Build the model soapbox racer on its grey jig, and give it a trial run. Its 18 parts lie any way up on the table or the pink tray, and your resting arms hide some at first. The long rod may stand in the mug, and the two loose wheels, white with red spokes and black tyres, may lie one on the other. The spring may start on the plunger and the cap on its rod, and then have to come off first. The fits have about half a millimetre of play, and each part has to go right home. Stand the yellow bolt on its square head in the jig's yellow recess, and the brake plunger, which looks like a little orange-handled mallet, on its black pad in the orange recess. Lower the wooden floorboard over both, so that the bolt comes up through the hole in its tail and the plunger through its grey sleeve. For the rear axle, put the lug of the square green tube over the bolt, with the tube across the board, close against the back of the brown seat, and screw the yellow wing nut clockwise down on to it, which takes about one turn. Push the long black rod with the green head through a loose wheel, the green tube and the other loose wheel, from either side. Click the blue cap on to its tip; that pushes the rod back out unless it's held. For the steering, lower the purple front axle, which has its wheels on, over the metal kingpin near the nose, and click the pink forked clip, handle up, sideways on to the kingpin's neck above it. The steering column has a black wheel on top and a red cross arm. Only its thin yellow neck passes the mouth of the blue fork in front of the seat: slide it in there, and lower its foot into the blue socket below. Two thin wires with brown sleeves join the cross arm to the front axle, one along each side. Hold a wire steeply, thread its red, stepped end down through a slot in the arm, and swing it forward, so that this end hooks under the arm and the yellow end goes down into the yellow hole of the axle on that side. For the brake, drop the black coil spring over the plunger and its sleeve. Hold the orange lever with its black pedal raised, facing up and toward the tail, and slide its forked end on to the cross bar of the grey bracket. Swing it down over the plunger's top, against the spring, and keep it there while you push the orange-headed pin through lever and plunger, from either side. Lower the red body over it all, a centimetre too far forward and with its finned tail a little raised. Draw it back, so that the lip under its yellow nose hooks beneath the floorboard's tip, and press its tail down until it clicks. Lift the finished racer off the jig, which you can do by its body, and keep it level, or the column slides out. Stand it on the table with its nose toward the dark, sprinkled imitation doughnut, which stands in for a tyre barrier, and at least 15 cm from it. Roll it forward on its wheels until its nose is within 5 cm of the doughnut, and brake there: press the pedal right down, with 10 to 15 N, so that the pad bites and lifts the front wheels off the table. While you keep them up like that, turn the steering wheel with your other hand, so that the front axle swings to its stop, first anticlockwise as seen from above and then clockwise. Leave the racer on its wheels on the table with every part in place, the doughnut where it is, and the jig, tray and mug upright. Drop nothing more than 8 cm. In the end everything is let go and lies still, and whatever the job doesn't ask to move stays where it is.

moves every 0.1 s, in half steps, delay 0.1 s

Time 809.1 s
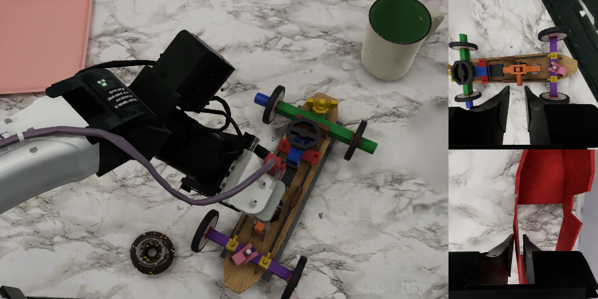C565 R617659355513593534597496474015 L496635302568570476453517414023

R495538486494500502500
R495534486494500502500
R494534485494500502500
R492534483492498503500
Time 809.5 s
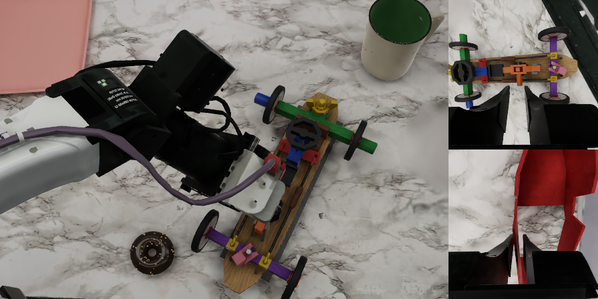C565 R618660355513593535597496474015 L496635302568570476453517414023

R492534483492500503500
R494528485494500502500
R496518491
R498506497
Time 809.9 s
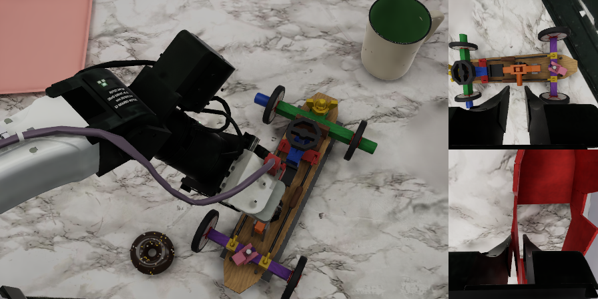C565 R617664353512594532597496474015 L496635302568570476453517414023

R501496504
R501496504
R500496503
R498496501
